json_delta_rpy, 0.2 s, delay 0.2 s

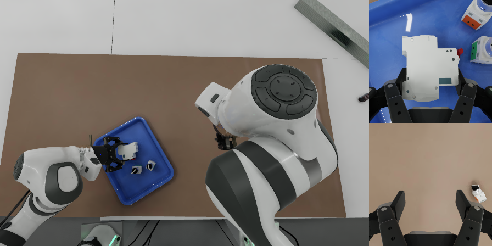R 524 -106 248, 0 0 -100, 99 11 0, 71. L 438 255 36, 8 -51 -86, -99 -16 0, 69. Camera 461 9 751, 15 -2 -99, 0 -100 2

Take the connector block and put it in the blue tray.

{"right": {"position": {"x": -0.6, "y": -0.5, "z": -0.3}}, "left": {"position": {"x": 0.3, "y": 0.3, "z": -4.7}, "grip": 0.33}}
